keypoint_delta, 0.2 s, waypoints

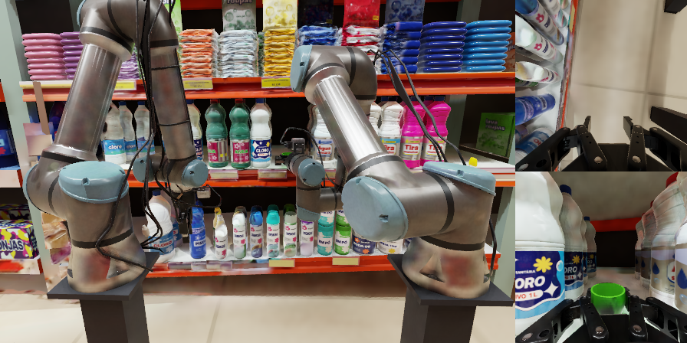R 117 241 1146, -13 5 99, 99 0 13, 54. L -249 469 934, 2 100 -1, 9 -1 -100, 61. Camera 866, 0 25 97, 100 2 0

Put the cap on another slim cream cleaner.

R500481500540501505460501495 L500500500501500496500501505
